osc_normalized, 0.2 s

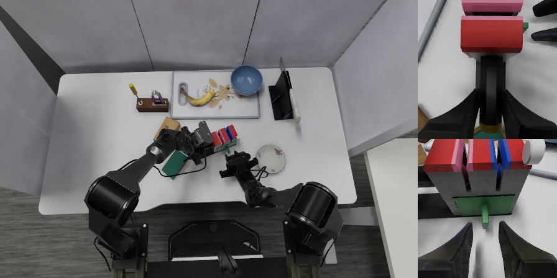R 288 -66 45, 76 28 -59, 34 -94 -1, 29. L 316 57 72, 13 -32 -94, -93 -37 0, 25. Camera 59 30 998, 30 -1 -95, -2 -100 0

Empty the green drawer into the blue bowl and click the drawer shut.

[0.003, 0.001, -0.004, 0.000, 0.000, 0.000, 0.41, 0.000, 0.000, 0.000, 0.000, 0.000, 0.000, 1.00]
